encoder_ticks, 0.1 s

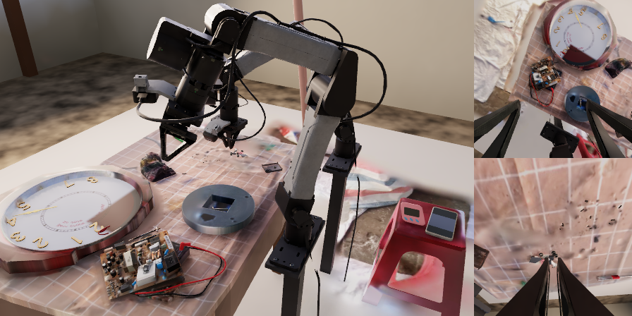R joints 27 115 87 -62 1 -55, 336 -59 48, 1 -1 -100, 99 -13 1, 14. L joints 41 77 97 -84 6 11, 222 394 296, 41 20 -89, 47 -88 2, 98. Camera -200 939 644, 39 -77 -50, -89 -45 -1
2358,3357,3036,1348,2056,1419,14,2510,2921,3154,1093,2120,2169,98

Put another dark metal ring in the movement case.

2351,3357,3013,1365,2050,1389,13,2510,2921,3154,1093,2120,2169,98
